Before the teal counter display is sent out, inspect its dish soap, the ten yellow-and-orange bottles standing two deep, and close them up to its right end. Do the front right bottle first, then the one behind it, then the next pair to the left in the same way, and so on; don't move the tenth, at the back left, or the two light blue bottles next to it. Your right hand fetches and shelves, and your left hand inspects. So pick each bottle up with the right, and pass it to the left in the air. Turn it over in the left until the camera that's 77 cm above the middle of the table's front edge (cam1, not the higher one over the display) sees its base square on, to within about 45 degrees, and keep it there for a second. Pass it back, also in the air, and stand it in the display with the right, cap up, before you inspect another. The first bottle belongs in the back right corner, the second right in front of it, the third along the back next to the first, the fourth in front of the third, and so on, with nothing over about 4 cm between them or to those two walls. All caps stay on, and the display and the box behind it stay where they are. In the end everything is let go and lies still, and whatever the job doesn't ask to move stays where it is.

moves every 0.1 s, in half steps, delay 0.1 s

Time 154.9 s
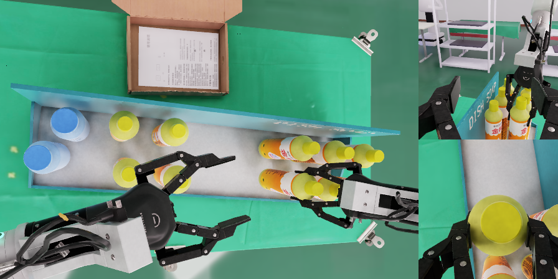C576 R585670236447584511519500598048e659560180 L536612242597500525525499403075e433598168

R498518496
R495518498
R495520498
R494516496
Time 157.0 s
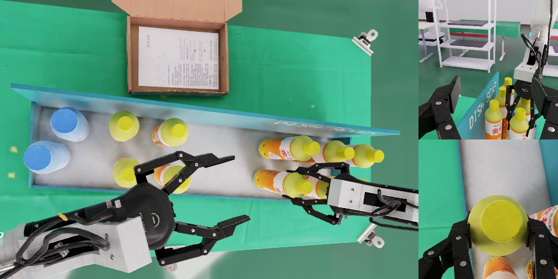C576 R585678235446584511520500598048e658565181 L536612243597500525525499403075e432597169

R501498497500500500519
R502494499500500500514
R505492502
R514476502
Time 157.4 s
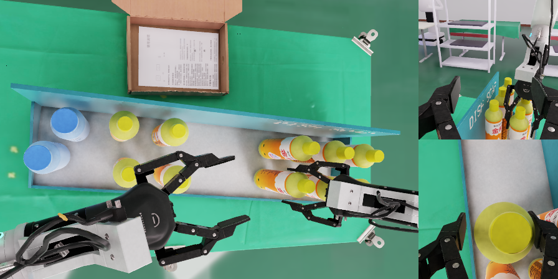C576 R584678235446583510519500598064e658565181 L536612242597500525525499403075e432597169

R522460500
R504440507504506509500
R481428512507510519500
R459454507505510524500
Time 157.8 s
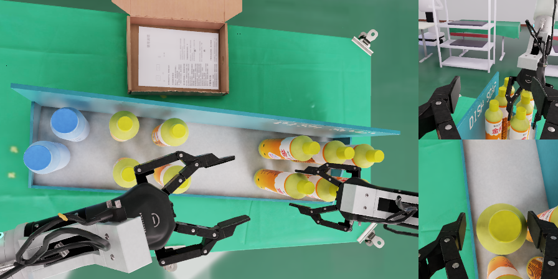C576 R584669234442581512521500598064e660563177 L536612242597500525525499403075e432597169

R445488501506510526500
R449506492504508521500
R450514489501508520511
R438514497504508522511
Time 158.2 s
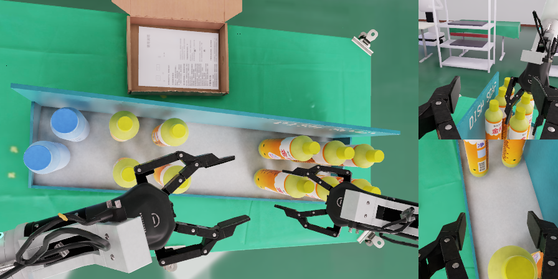C576 R573665235430569519526499597066e662567172 L536612242597500525525499403075e432597169

R436518492504508522507
R436520487503508523500
R434522488503508523500
R432524489502508521500
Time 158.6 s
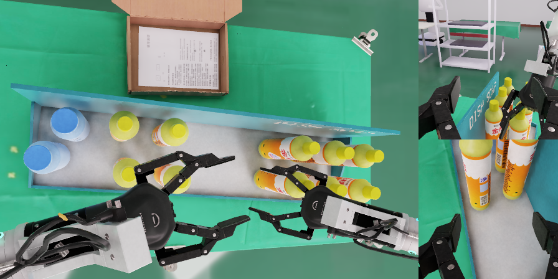C576 R559667235421555526530498595074e661578169 L536612242597500525525499403075e432597169

R437522489501506520500
R446518491502506517500
R456516493503504514500e474560479
R465514493501504511500
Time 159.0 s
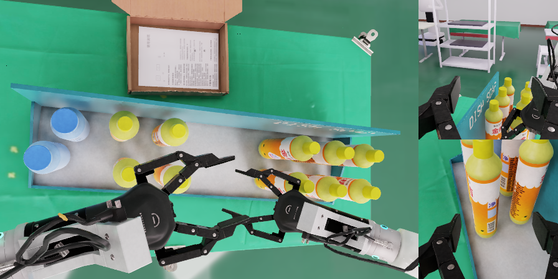C576 R547670235416544531534499594074e656590165 L536612242597500525525499403075e432597169

R479510495499502507500
R483506497501500506500
R487504506503502505500
R483504502501502506500
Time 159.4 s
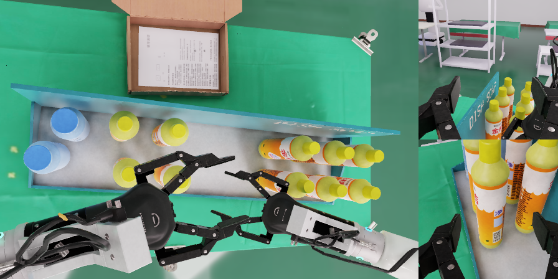C576 R543672234414539533535500594074e653597163 L536612242597500525525499403075e432597169

R485504501503502505500
R485502501
R486502498500502504500
R488502504503502505500
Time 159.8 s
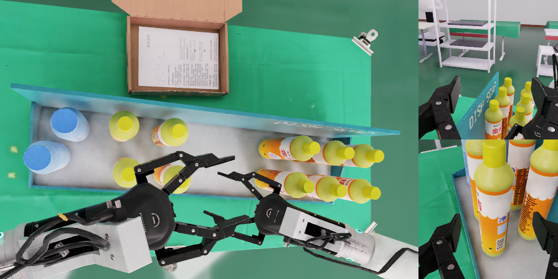C576 R540673234413536534536500593074e650601162 L536612242597500525525499403075e432597169

R495504503
hold
R502498504
R502498504
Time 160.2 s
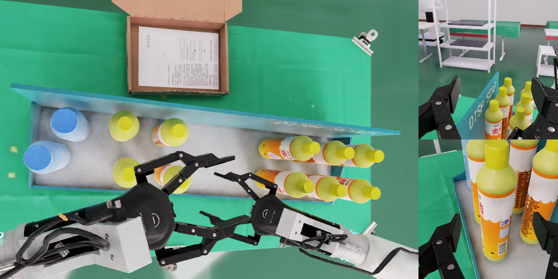C576 R538673234412534535537500593074e648603162 L536612242597500525525499403075e432597169

R502498504
R502498504
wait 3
R479516511
R454532520
R455522513
R448512512
R441520520
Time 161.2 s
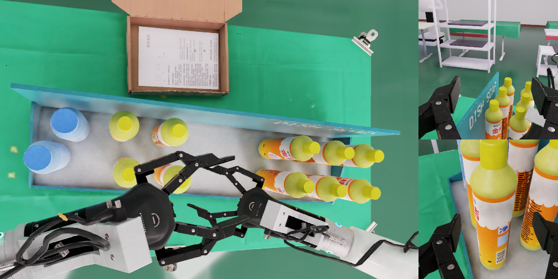C576 R532677237413534535537499593074e643607165 L536612242597500525525499403075e432597169

R448512512
R452504511
R453508514
R462504510
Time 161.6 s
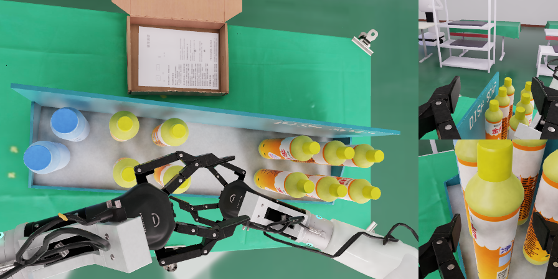C576 R524680241413534535537499593074e637610168 L536612242597500525525499403075e432597169

R477500503
R493504499498498501460
R496502497498498501460
R497500499500500500469
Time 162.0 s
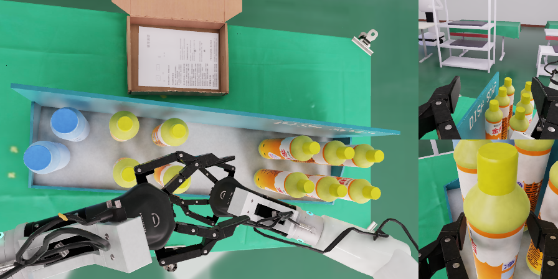C576 R520681242412533535537500593057e634612170 L536612242597500525525499403075e432597169

R496500497500500500484
R496500497500500500485
R498500496500500500485
R498500496500498500486
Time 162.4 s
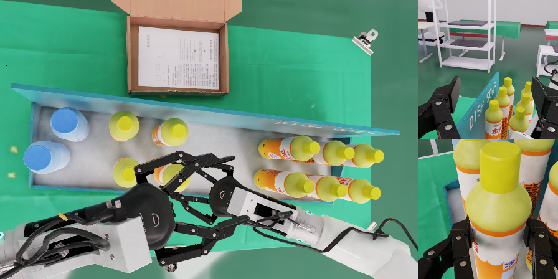C576 R520681242412534535537500593048e634611170 L536612242597500525525499403075e432597169

R499476498
R498450501
R504414504
R512394512
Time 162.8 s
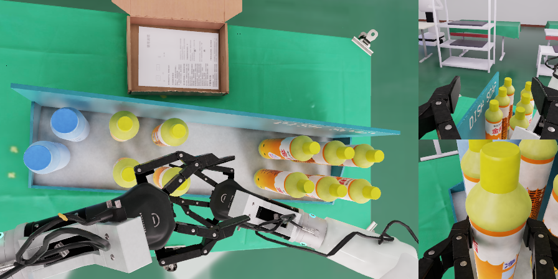C576 R519675240412534533536501593047e638608171 L536612242597500525525499403075e432597169

R531388518504496500490
R548390525504492500490
R558390531504490500490
R556388528505490502490
